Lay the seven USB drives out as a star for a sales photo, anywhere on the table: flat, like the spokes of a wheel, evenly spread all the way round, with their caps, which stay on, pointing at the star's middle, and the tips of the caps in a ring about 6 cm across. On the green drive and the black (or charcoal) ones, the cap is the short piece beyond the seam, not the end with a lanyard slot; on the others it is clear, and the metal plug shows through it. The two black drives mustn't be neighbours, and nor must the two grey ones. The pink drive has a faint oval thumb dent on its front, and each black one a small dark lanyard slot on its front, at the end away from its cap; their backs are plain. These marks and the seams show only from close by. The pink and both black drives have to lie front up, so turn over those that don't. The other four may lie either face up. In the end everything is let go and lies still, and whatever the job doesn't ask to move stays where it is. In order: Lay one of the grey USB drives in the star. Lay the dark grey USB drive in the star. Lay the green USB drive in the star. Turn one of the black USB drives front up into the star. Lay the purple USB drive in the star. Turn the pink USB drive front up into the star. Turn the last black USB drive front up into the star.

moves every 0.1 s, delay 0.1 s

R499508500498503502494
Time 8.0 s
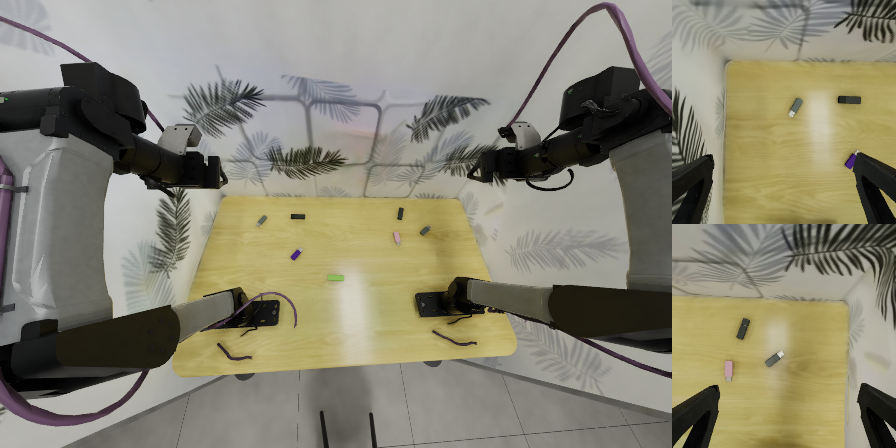C561 R598593336495588546600502507089 L423593326499588547600499504090

R498517499497507503494
R495541499492516507488
R491558498489524510488
R489575499487535511488
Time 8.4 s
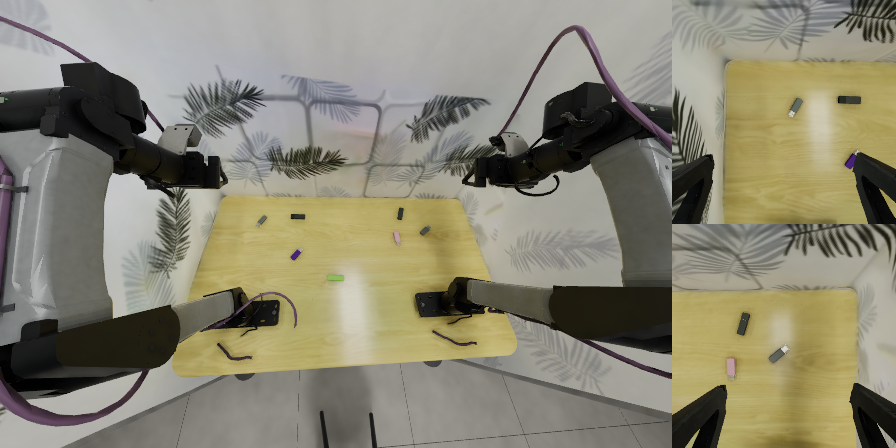C561 R597602335495592540600506499077 L423593326499588547600499504090

R489584501487543511488
R490589504488548508488
R491591507489552505488
R493581510492548502488
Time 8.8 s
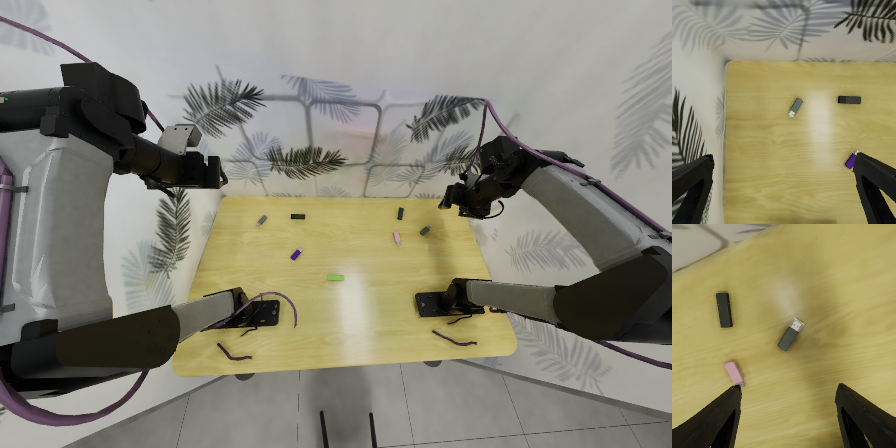C561 R592631331497598520592510462058 L423593326499588547600499504090

R495569511496543499488
R499547513501533498493
R501532512503524498500
R502521510504515498500
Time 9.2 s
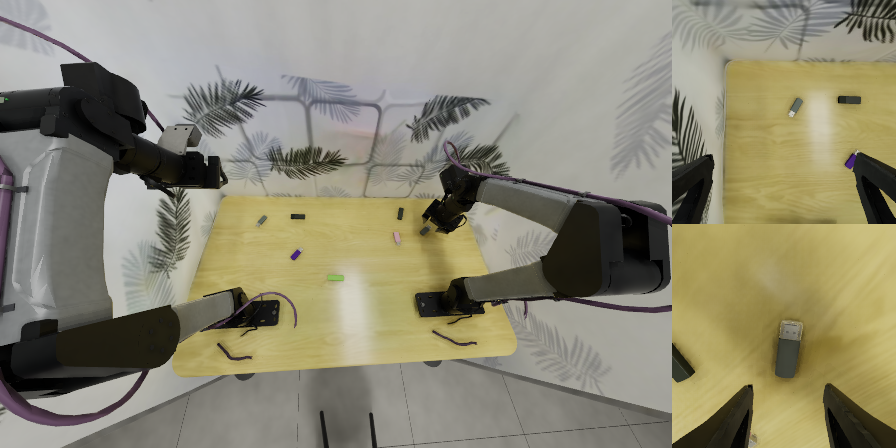C561 R589654331503599510572504431045 L423593326499588547600499504090

R502517506503508498500
R502514501501504498500
R502511499500503498500
R502507498
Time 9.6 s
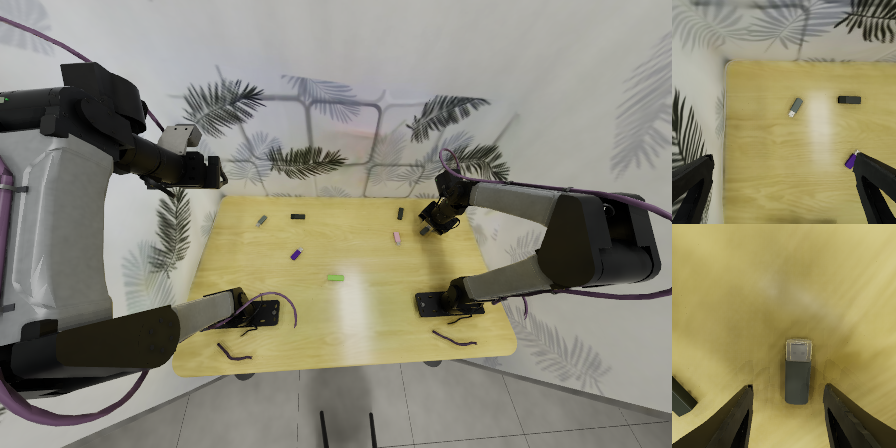C561 R589659333504599513566507425045 L423593326499588547600499504090

R502505497
R502504496498501498500
R502504495497500498500
R502504494497500498500
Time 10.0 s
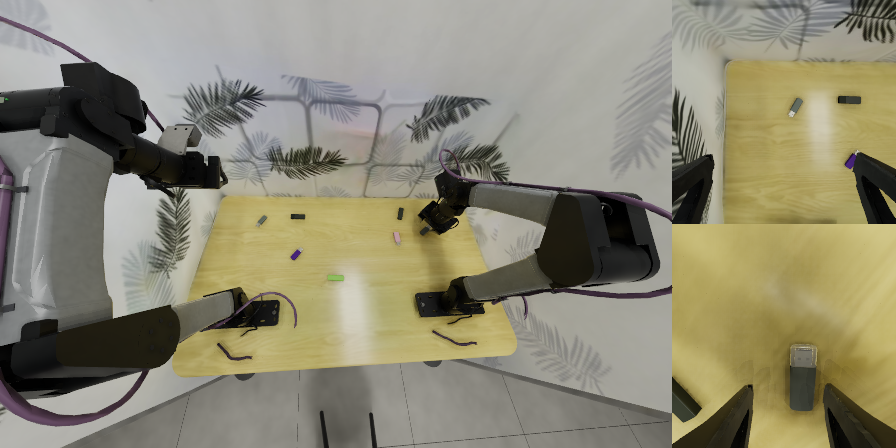C561 R589659334504599515565509424045 L423593326499588547600499504090

R502504494497500498500
R502504494497500498500
R502504494497500498500
R502504494497500498500
R502504494497500498500
R502504494497500498500
R502503494497500498500
R502502494497500499500
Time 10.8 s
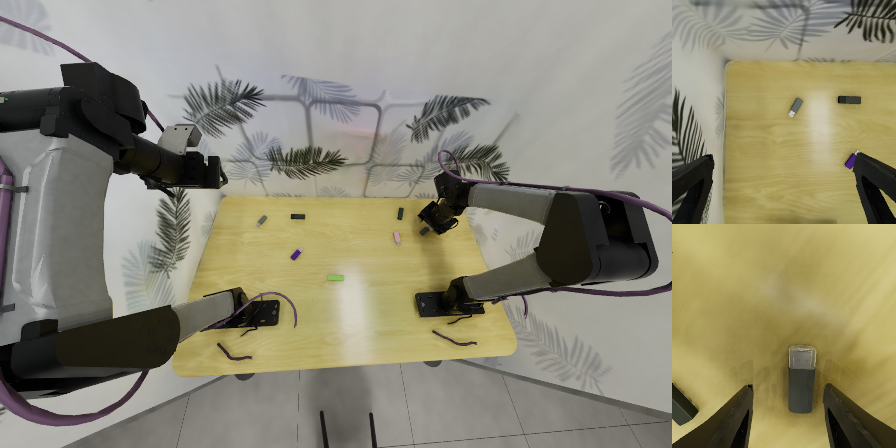C561 R589660334505599514565507424045 L423593326499588547600499504090

R501501496
R501501497
R501501497
R501500497
R501500497
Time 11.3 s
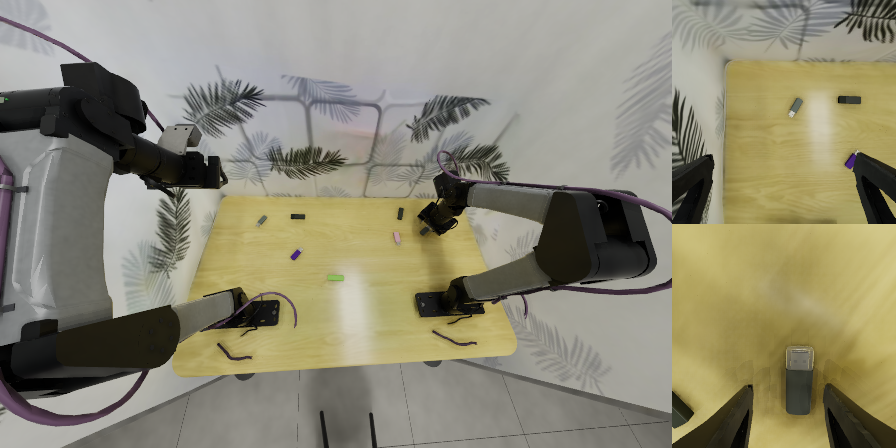C561 R589661333505599513565507424045 L423593326499588547600499504090

R501500497
R501500497
R501500497
R501500497
R501500498
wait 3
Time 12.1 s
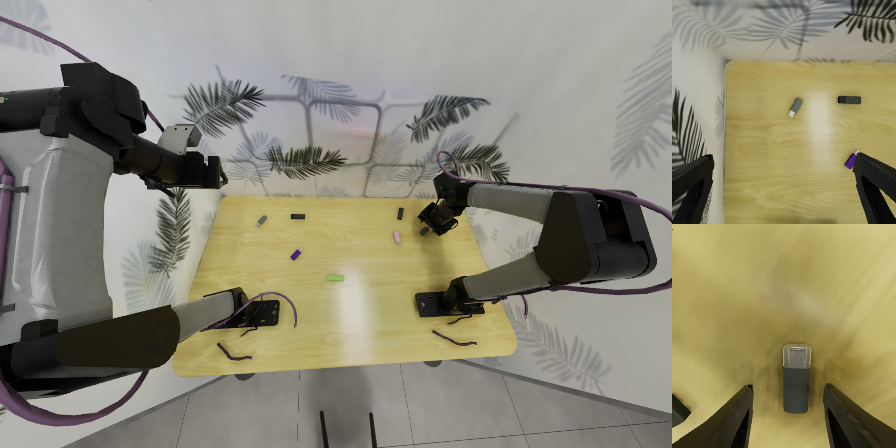C561 R589661333506599512565506424045 L423593326499588547600499504090

hold
R500504498498501499500
R500509495496501499500
R501512494494501499500
R500512493494501500500
R500509495496501500500
R500507496497501500500
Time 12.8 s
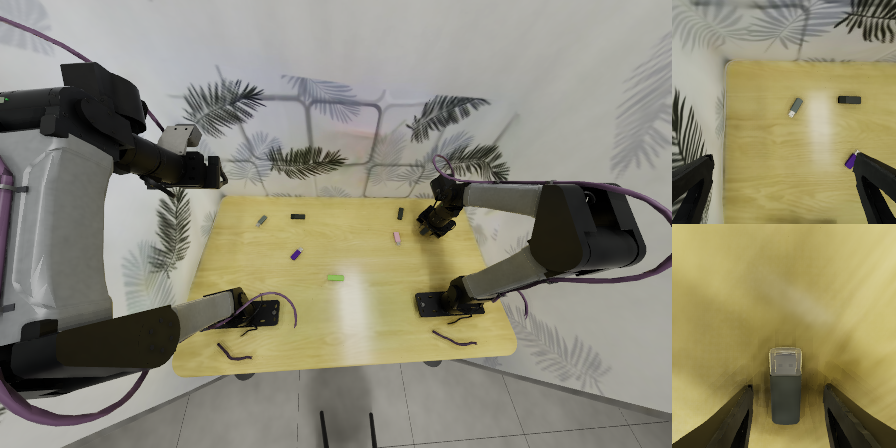C561 R590664331506600506565500424045 L423593326499588547600499504090

R500505497
R500505497
R500502499499501500500
R499500500500501500500
R499501500500501500494
R499501500500501500494
R500501500500500500488
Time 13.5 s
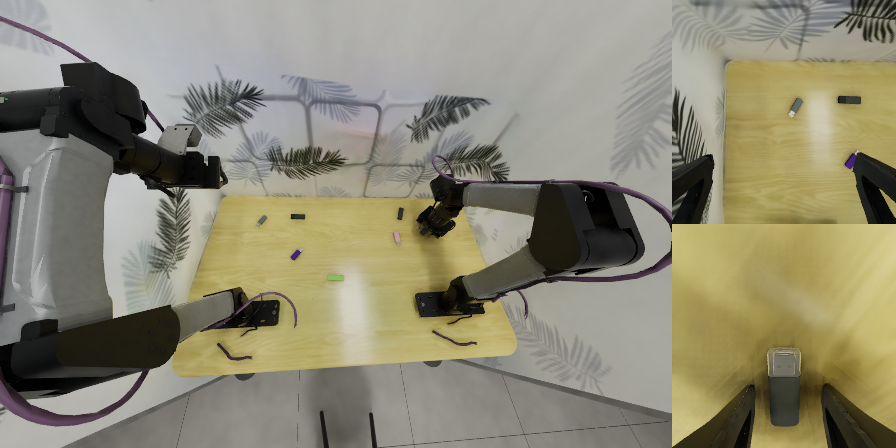C561 R590664331506600506565500424041 L423593326499588547600499504090

R500501499500500500488
R499501499500500500488
R499501499500500500488
R500501499500500500488
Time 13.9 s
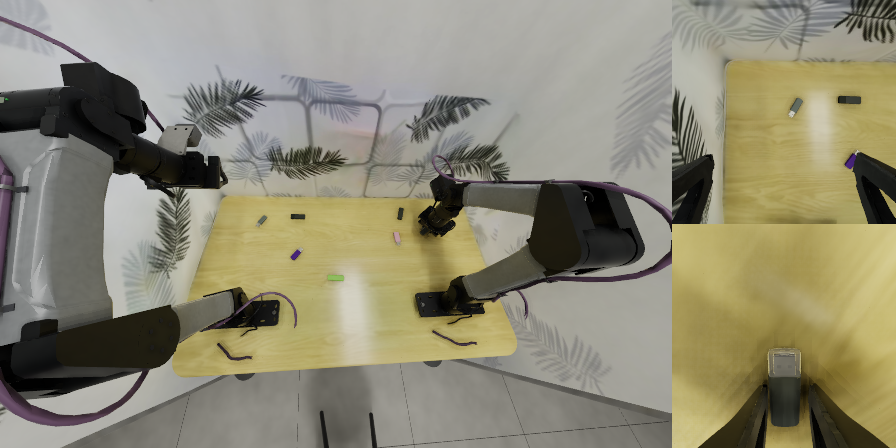C561 R590664331506600506564500424023 L423593326499588547600499504090

R500501499500500500489
R499501499500500500492
R500501499500500500494
R499501499500500500494
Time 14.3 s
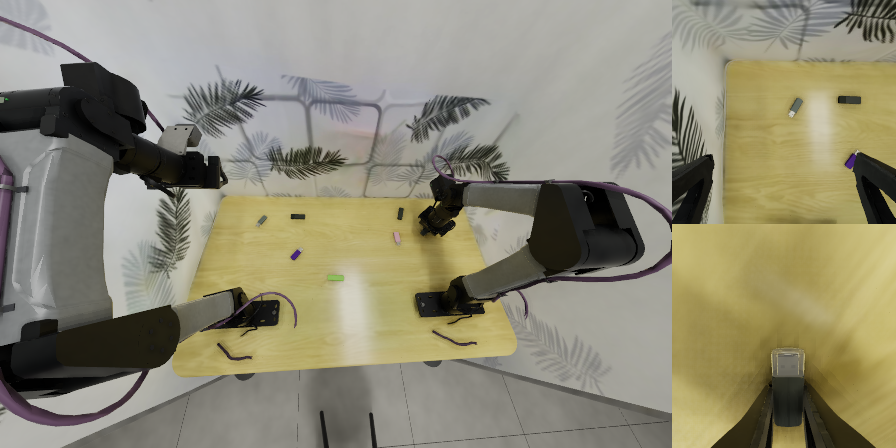C561 R590664331506600506564500424018 L423593326499588547600499504090

R499493499500500500504 L501508502499502501494
R500486499 L502516504497504501494
R498474498 L506540510494509503488
R496463500501499500500 L508559516491514504488
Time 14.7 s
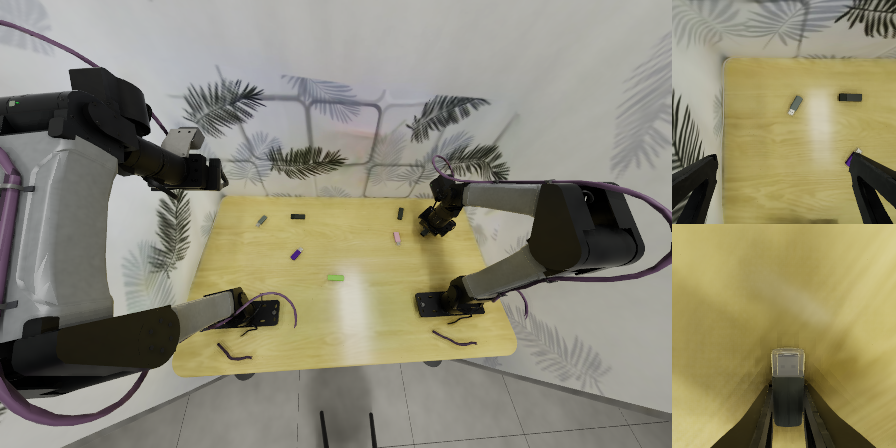C561 R590664329507600504564499424018 L424596326500590545600499502083

R481464499503493500500 L510580523489520506488
R466472492503487501500 L509589529488524507488
R443484479501478501500 L510593533490526508488
R430491472501473501500 L510593536491528508488
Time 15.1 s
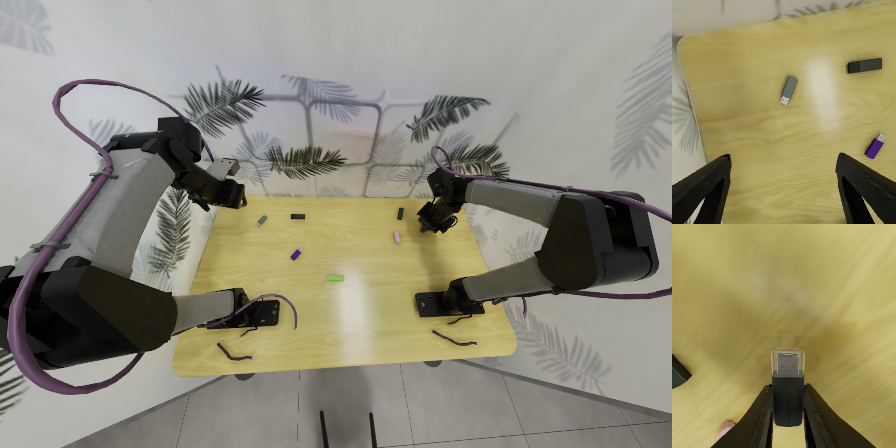C561 R583656329506600507572500431018 L428622329505596527599500483065

R419495467501469501500 L508581533494525507488
R417496466502469502500 L506570531496523506488
R416496468502469502500 L503549523499517504491
R415495471503470503500 L502535517501512503495
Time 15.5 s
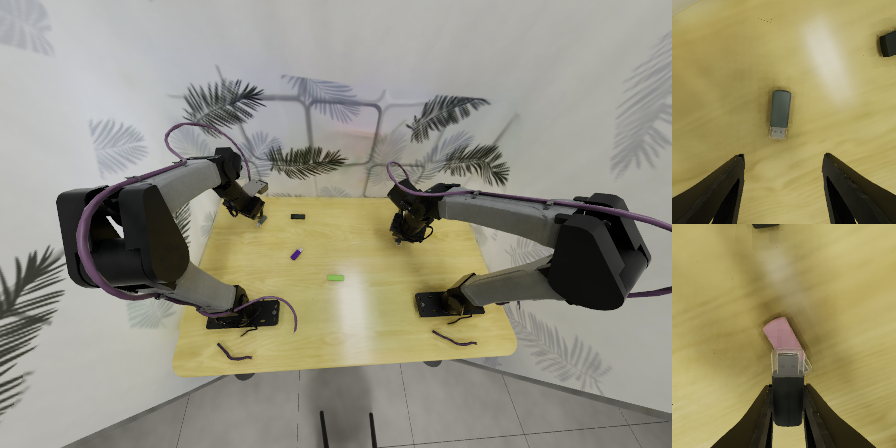C561 R556655317503600508593500464018 L431649337505599513592501460048

R411494475503469503500 L501524509502507502500
R410493476503469504500 L501520504501504501500
R420495480503473504500 L501517500
R432498482502476504500 L501516498
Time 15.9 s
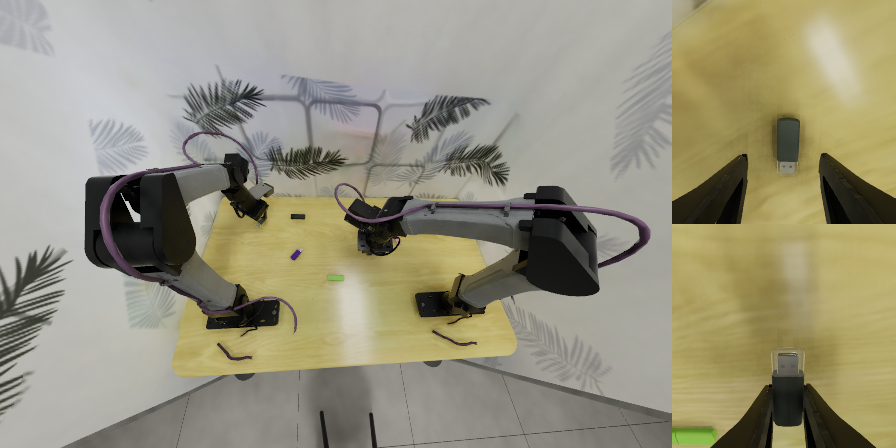C561 R528655307499600509600501501018 L431656341504599515589504454045

R455503489502483503500 L501512497
R469507494501488503500 L501509496
R483510499501493503500 L501508496497502500500
R487510501501496503500 L501508495497501500500
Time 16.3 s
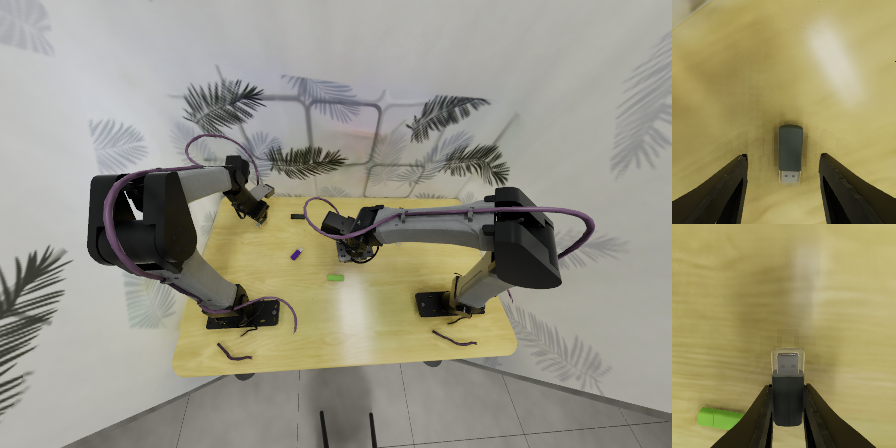C561 R516657303497599510598502518018 L431658341504599516589504454045

R489508501501497503500 L501508495497501500500
R492508500501498503500 L501507495497501500500
R494507499 L501507494497501500500
R496505498 L501507494497501500500
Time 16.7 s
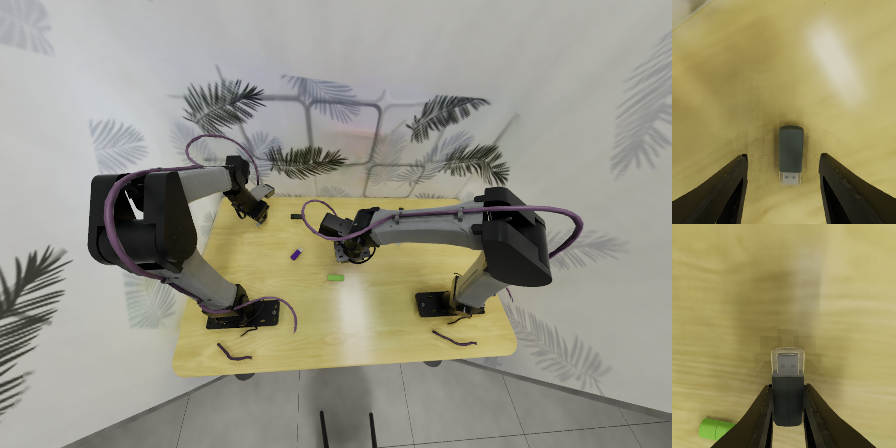C561 R514660303495599510598503519018 L431658341504599516588504454045

R496503498 L501507494497501500500
R496502498 L501507494497501500500
R497502498 L501507494497501500500
R497502498 L501506495497501500500
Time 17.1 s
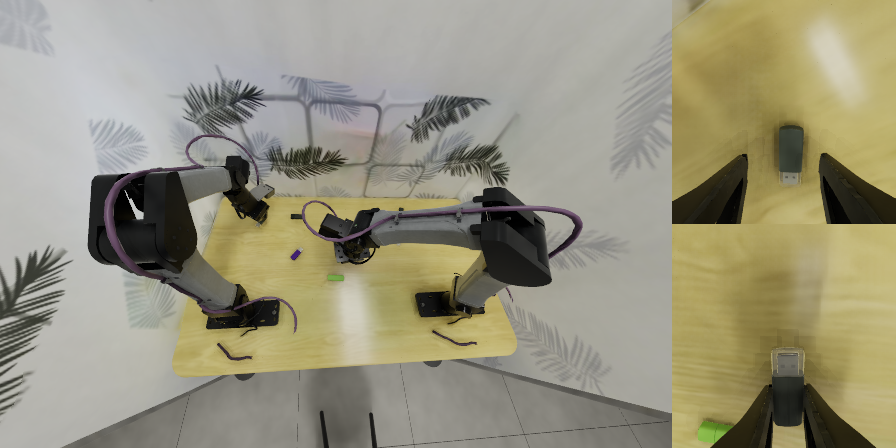C561 R514660303494599510598503519018 L431658341504599516588504453045

R497502498 L501505496
R497502498 L501502498
R497502498 L501501498
R498502498 L501501498
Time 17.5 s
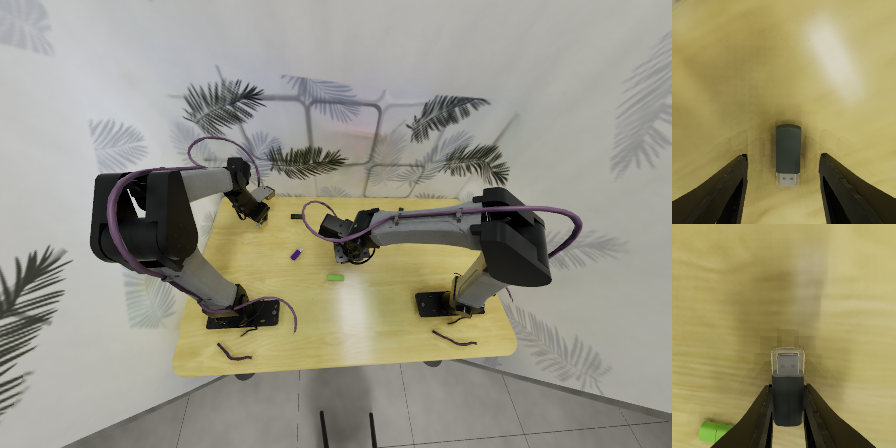C561 R513660303494599511598504519018 L431659340504599515588504453045

L501501498
L501501498
L501501498
hold
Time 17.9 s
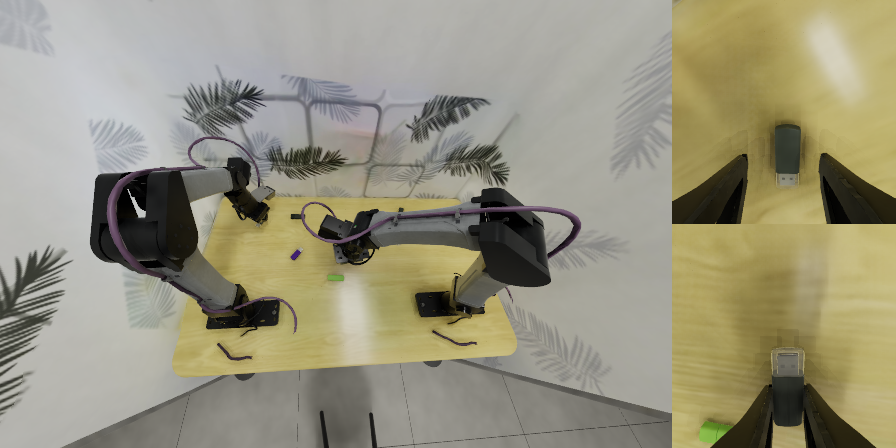C561 R513660303494599511598504520018 L431659340504599514588504453045

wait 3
L500505497498499500500
L501510496496499500500
R501504499499500498500 L501513494495499500500
R503509499498500497500 L501513495495499499500
R504511498498500496500 L500509496496499499500
R503510499498500497500 L500507497497498499500
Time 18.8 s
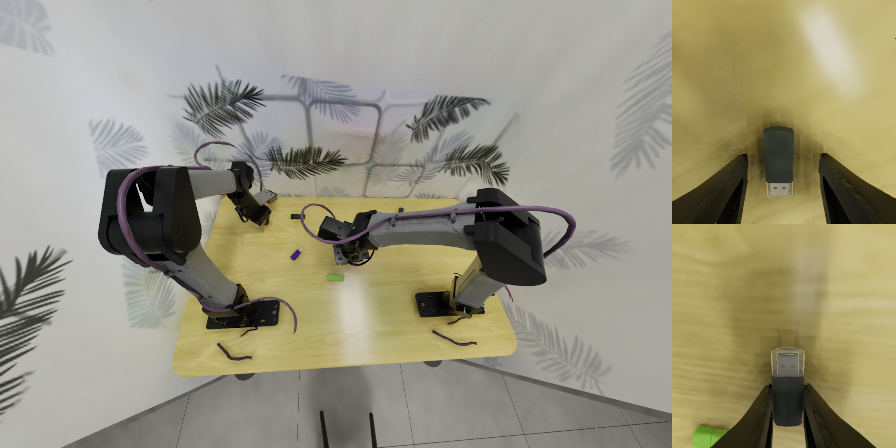C561 R514662302496599510598502520018 L432664338504600509588501452045

R502507499498500498500 L500504498
R502506499499500498500 L500503499
R500502500 L499501500
R499499500499500500500 L499498501500498500500
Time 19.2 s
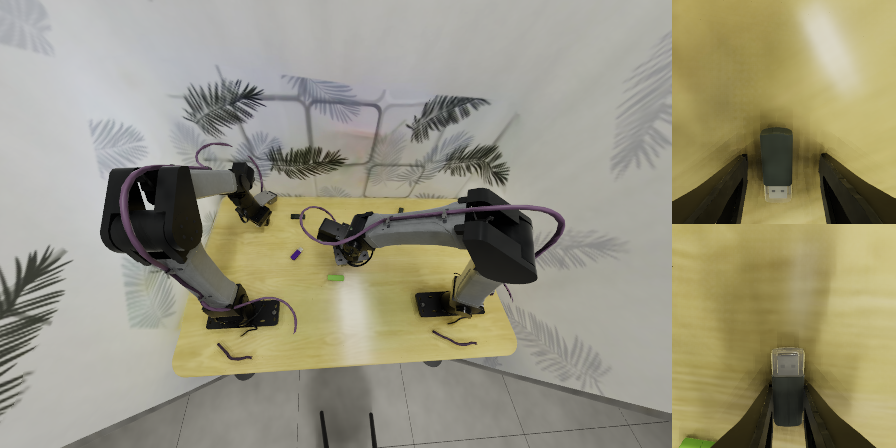C561 R514664302498600509598500521018 L432664338504600508588500452045

R499499500500500500527 L499498501500499500494
R499499500500500500527 L500498501500499500494
R499500500499500500517 L499498502501498500488
L499498502501498500488
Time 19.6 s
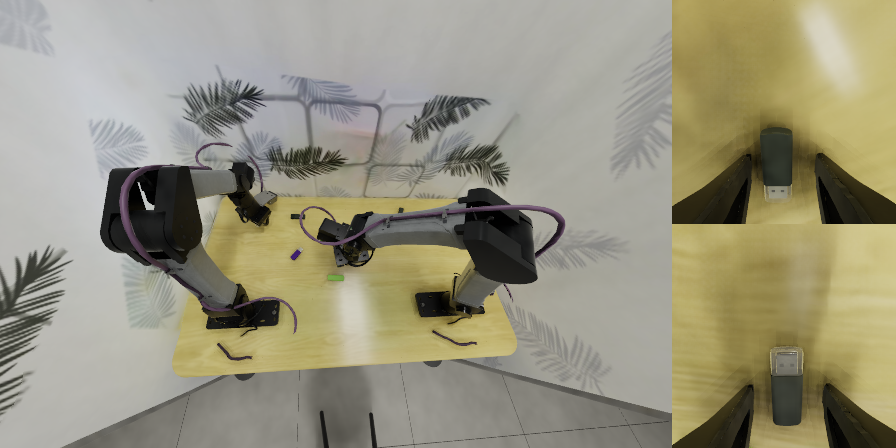C561 R514664302498600509598500521044 L432664338504600508588500452038

L499498501500498500488
L499499501500498500488
L499498501500498500488
L499498501500498500488
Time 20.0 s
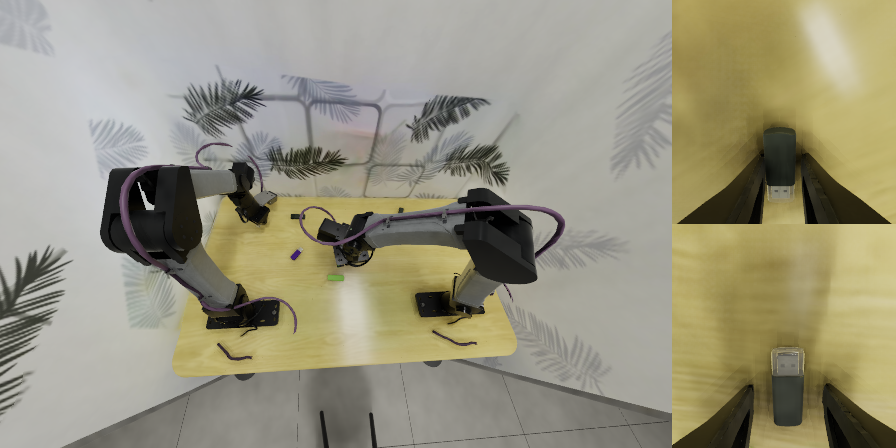C561 R514664302498600509598500521044 L432664338504600508588500452021

L499498501500498500491
L499498501500498500492
L500498501501498500494
L499498502501499500504
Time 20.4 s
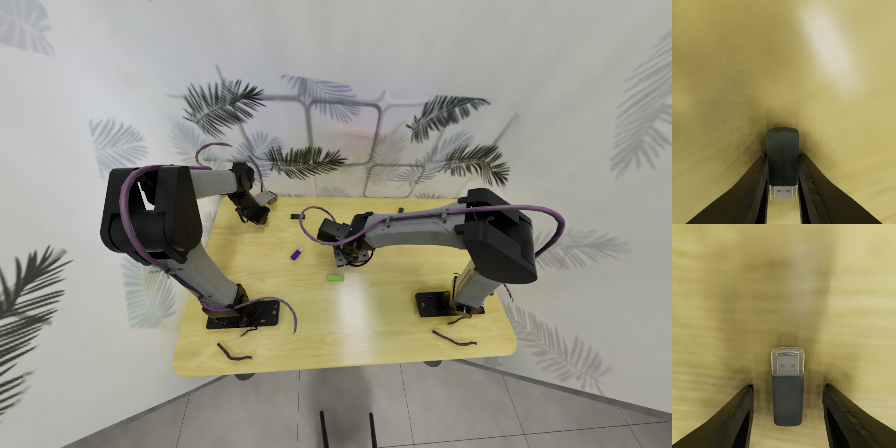C561 R514664302498600509598500521044 L432664338504600508588500452018

R499492500 L500491502
R499485500 L500484501
R499474500499499500500 L502472501501498500500
R497463499500498501500 L503461503501497500500
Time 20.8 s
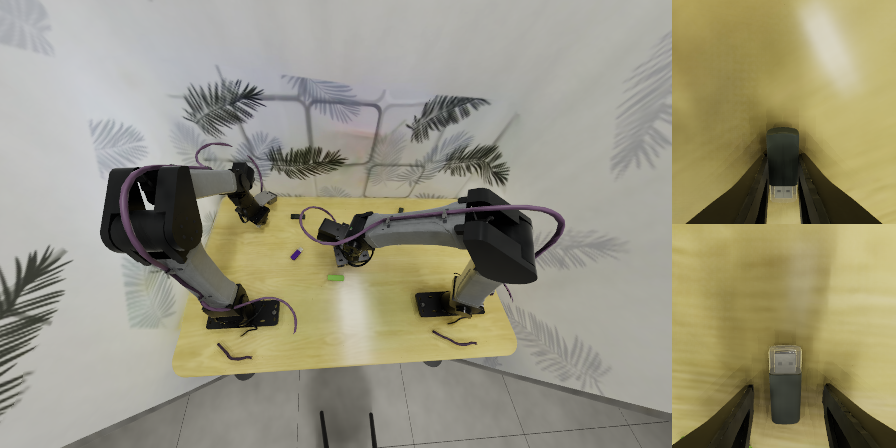C561 R515664302500600508598499521044 L432664337504600507588500453018

R493463495500486503500 L520461503502489500500
R490467489500475503500 L535468500502482499500
R486476480500457503500 L562480492500470499500
R481483474500443503500 L579487489499459499500
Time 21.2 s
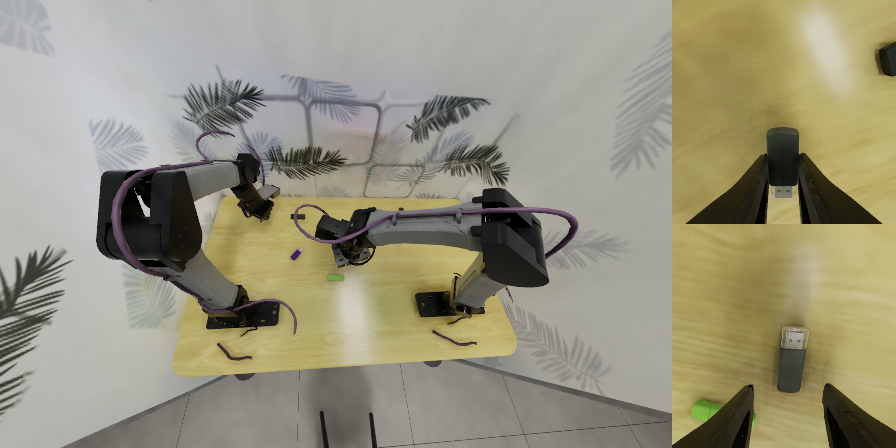C561 R514658300499600508593498535044 L440656338503600507591500459018

R478485470501432504500 L590489489500448499500
R475485469502426506500 L593489491502441499500
R475486473502431507500 L591491494503436498500
R477488477502438508500 L590495493503434498500
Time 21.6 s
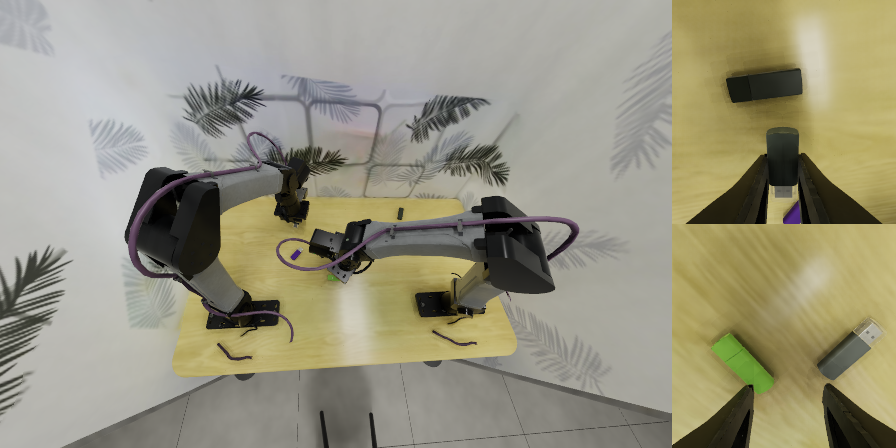C561 R509658291496600504554499584044 L472653333502600507600498494018

R482493486502455507500 L579498493503439498500
R485497491502469507500 L568499495503444498500
R490503495501482506500 L542504498503456499500
R493507497500490504500 L520508501502467500500
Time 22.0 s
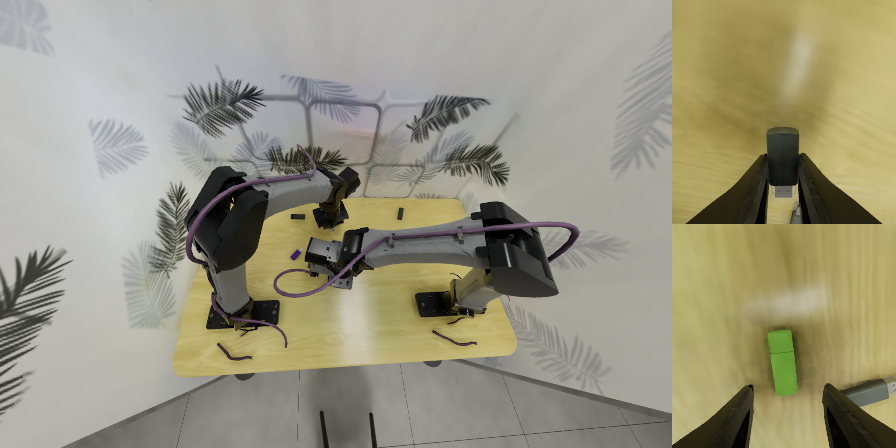C561 R505658287491600503512498599044 L501654330502600510591494541018

R494506498499495503500 L502512503501479502500
R493505499499498503500 L498512505502487502500
R495504498498499502500 L499510506502493501500
R497503498 L499508506503496500500
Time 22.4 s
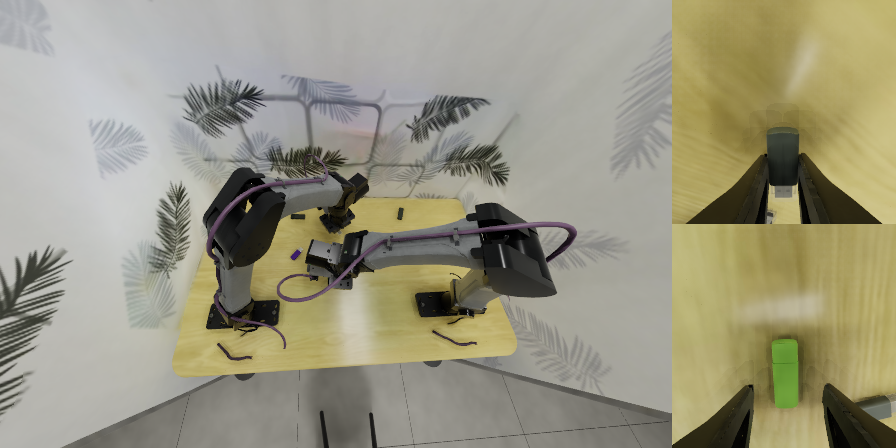C561 R504660287489599504506497600044 L504658329499600509581495559018

R498501498 L498506504502497501500
R498500498 L497505502
R498500498 L497503503
R498499498 L496503503
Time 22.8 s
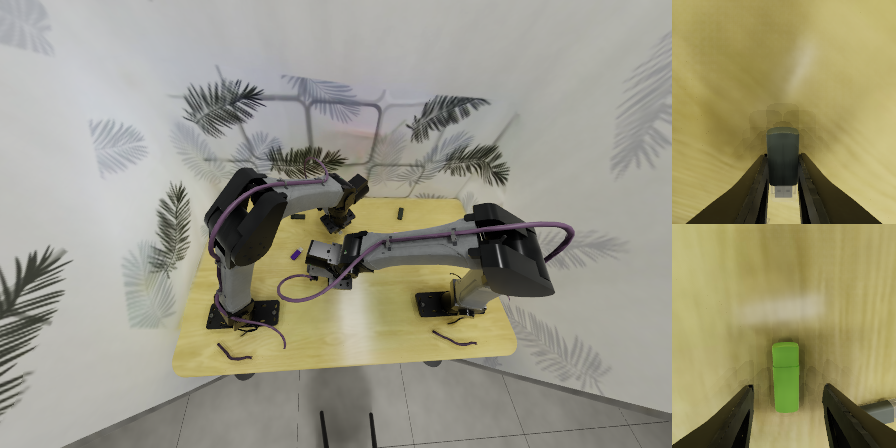C561 R504661286488599503505497600044 L504659330500599510580494560018

R498499498 L496503502
R498500498 L496502502
R498499498 L496502502
R498499498 L496503502
R498499498 L496503502
R498499498 L496503502
R498499498 L496502502
R499500499 L496502501
R499499499 L497502501
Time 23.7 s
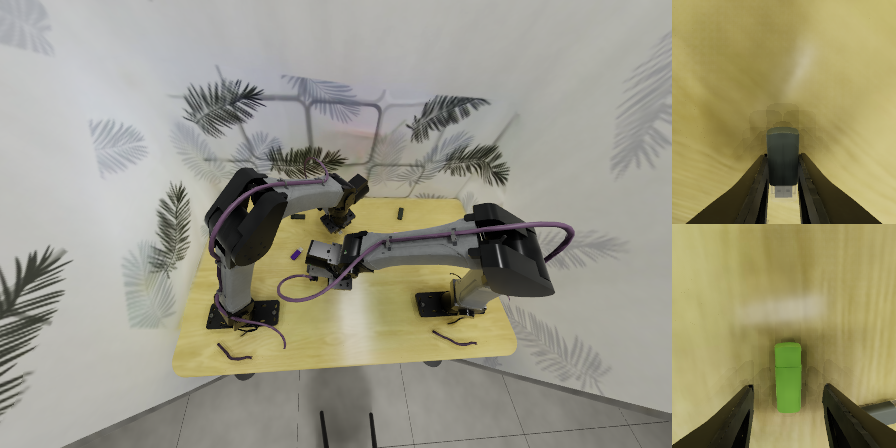C561 R504661286488599502505498600044 L504659330500599511579494560018

L497502501
L497502501
L497502501
L497502500
L498502501
L498502500
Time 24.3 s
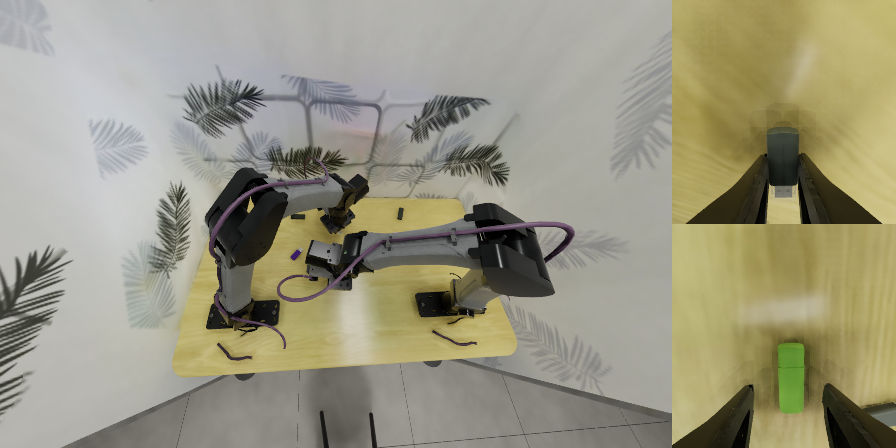C561 R504661286488599502505499600044 L504659331499599511579494561018

L498502500
L498501500
L498501500
L498501500
L498501500
L498501500
R500501502
R500502504
R502506503500500499500 L498501500
R504510503500500497500 L496502501
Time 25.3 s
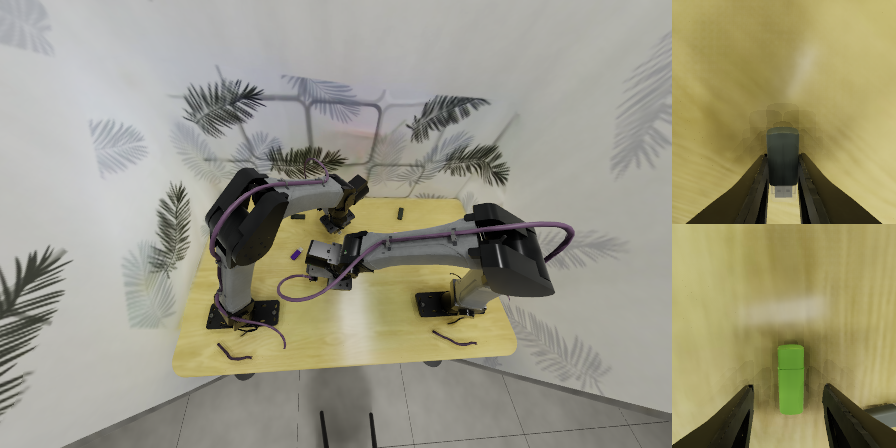C561 R503661286487599502505499600044 L503659331498599511579495561018

R506513501499499495500 L496505500499500501500
R507516500499499494500 L496507500498500501500
R507514500499499495500 L497509500498500502500
R506511501499500496500 L496510499497500502500
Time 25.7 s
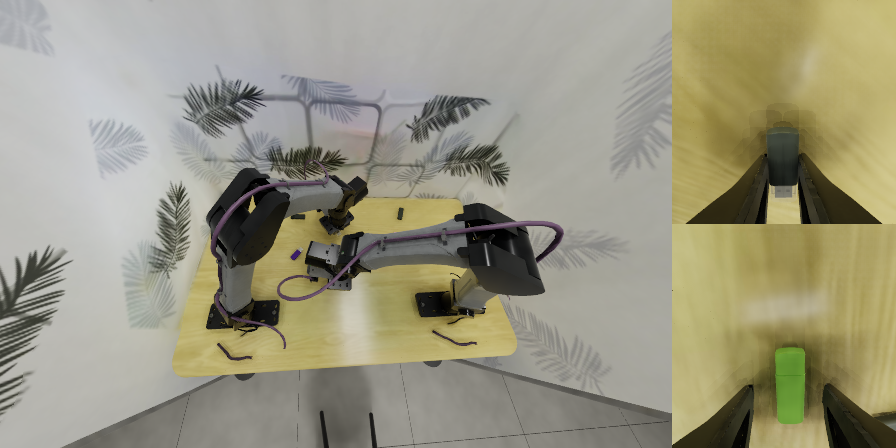C561 R504664286491600501505500600044 L502661330497599510579496561018

R505507501500500497500 L496509500498500502500
R504507501 L497507500498500502500
R503504501 L498502501499500500500
R502501501500500499500 L499497502
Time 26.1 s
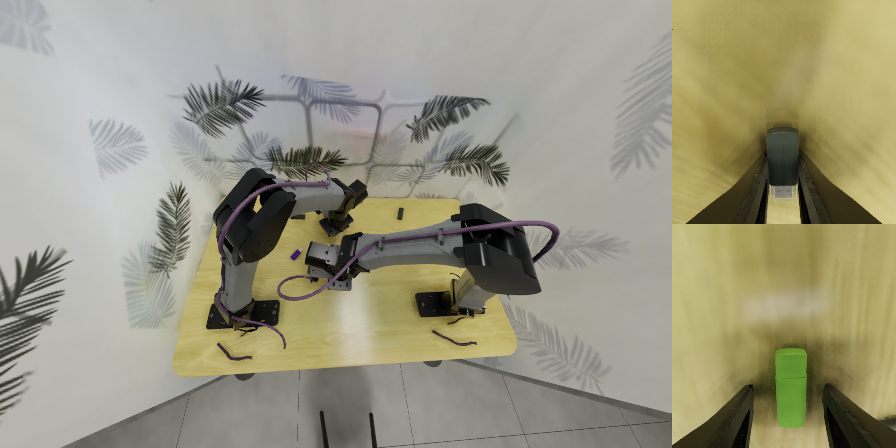C561 R504664286491600500505500600044 L502664329495600508579499561018

R502501501500500499494 L499497502500500499528
R502501501500500499494 L499497502500500499528
R502501501500500499488 L499498502500500499517
R502501501500500499488 L499498502
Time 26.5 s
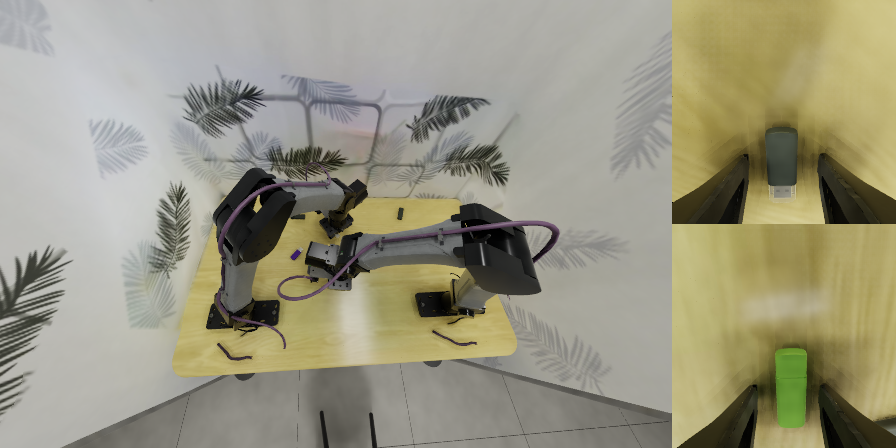C561 R504664286491600500505500600037 L502664329495600508579499561044

R502501501500500499488 L499497502
R502501501500500499488 L498498502
R502501501500500499488 L498498502
R502501501500500499489 L499497502
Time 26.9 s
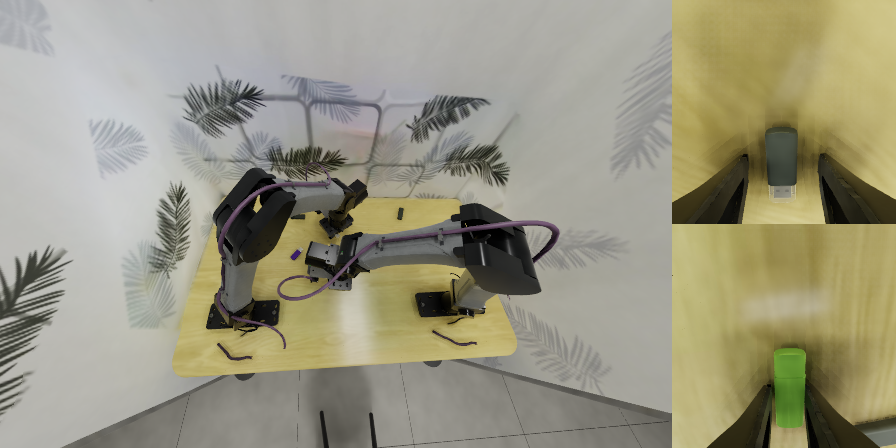C561 R504664286491600500505500600019 L502664329495600508579499561044

R502501501500500499492 L499497502
R501501501500500499494 L499498502
R501501500500500499494 L499498502
R501494500500500500504 L498490502
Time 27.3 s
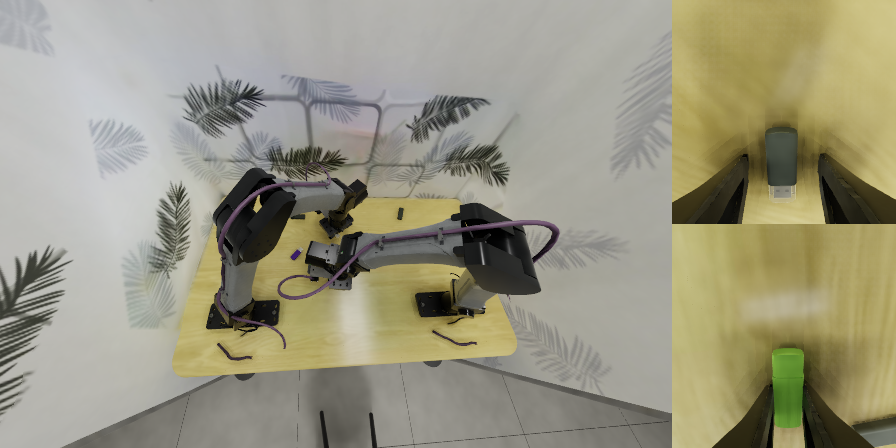C561 R505664286491600500505500600017 L502664329495600508579499561044

R501486500 L498483502
R501475500 L497471502500501500500
R500463500 L495460504500502499500
R498463502501499502500 L481460513501511498538
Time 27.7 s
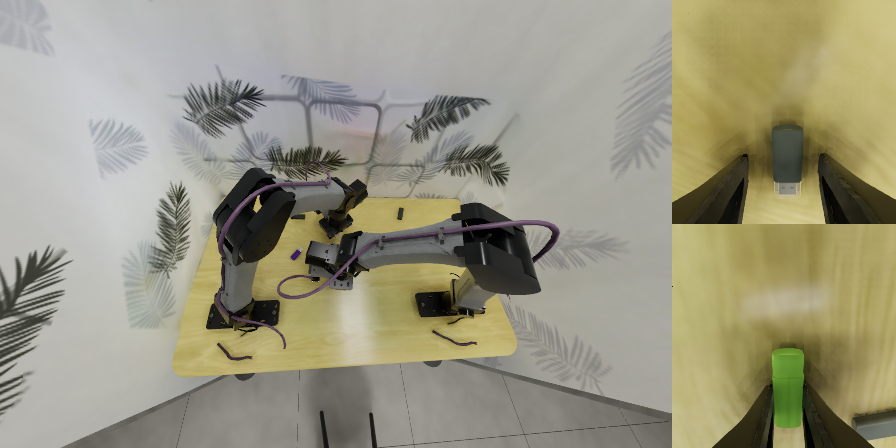C561 R506663286494600500505501600017 L501663329494600507579501561044

R498467504501499503500 L466464519502519497538
R506478515501494502500 L442473529503533498520
R513485526501490501500 L425483534503544498500
R521487545502483502500 L429489535504548499500
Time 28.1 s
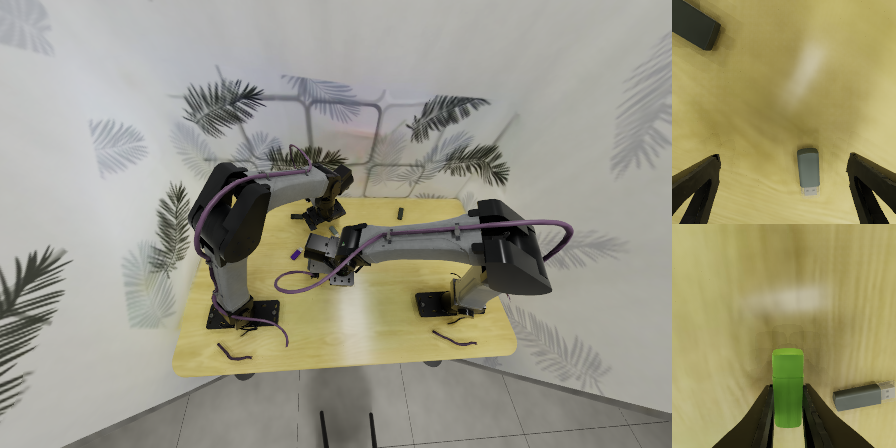C561 R506657289494600500503500600017 L488656335495600508587500549081

R526487557503477504500 L440491535506549498500
R532488564503471504500 L468494527507541497500
R534490565504467504500 L486498519507533496500
R528492556503467503500 L501500513506522496500
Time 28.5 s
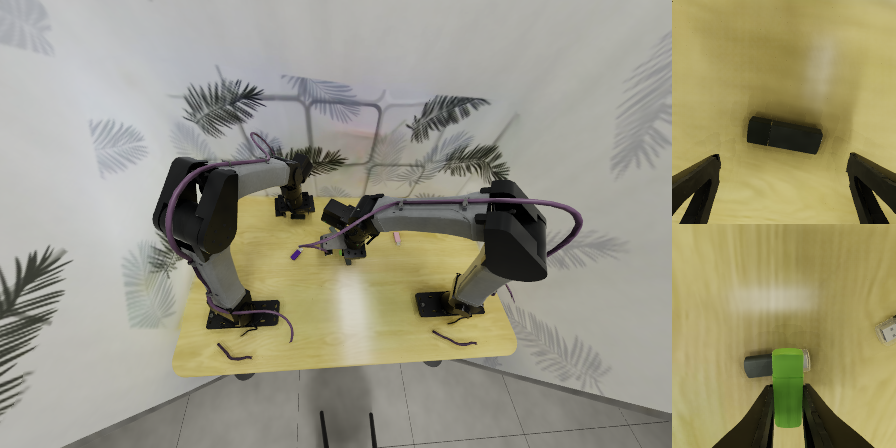C561 R515656309493600500489499599017 L466658343496600509599503516081

R522494546503469504500 L506502510505514496500
R510499529503475503500 L506500509505508496500
R503507516501481503500 L505501508504505496500
R497512505500487502500 L504500506503504496500
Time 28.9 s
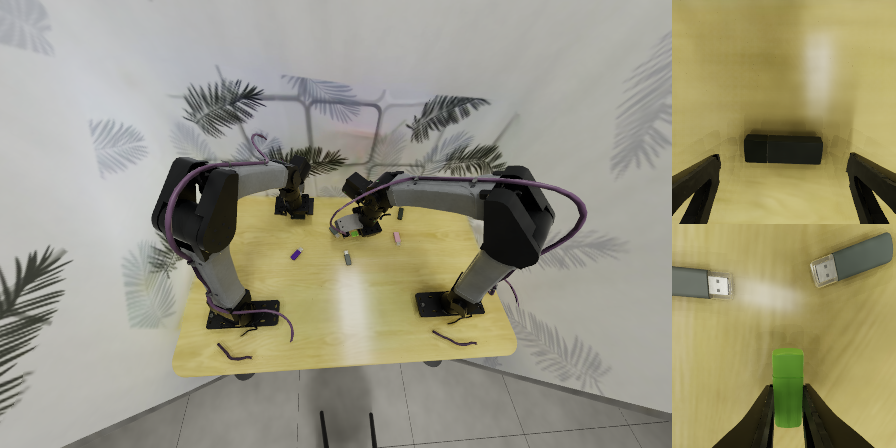C561 R524655325491600501467496594017 L466660344498599512600502503081

R495514501500492502500 L505498506503503496500
R496512500500495502500 L504497505502503496500
R498511498 L504497504502502496500
R499508498 L504497504501502497500
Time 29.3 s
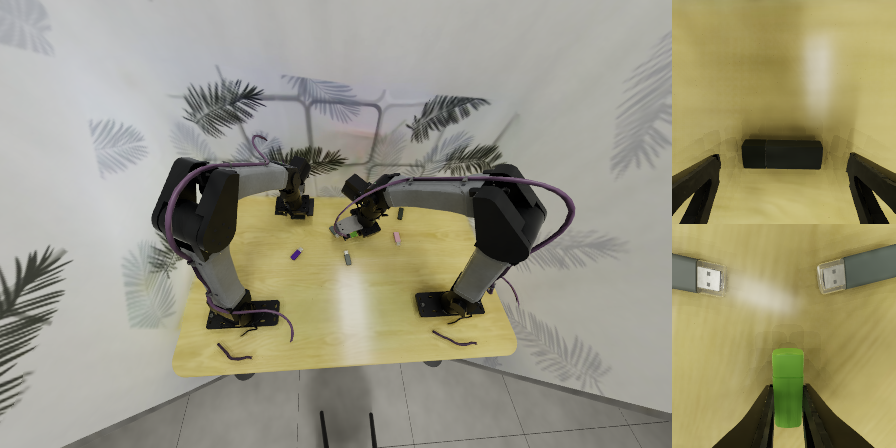C561 R523659326490599501458495591017 L466660345498599513600501501081

R499505498 L503497504501502497500
R499503497 L503496504501502497500
R500503496 L504496504501502497500
R500503496 L504496504501502496500
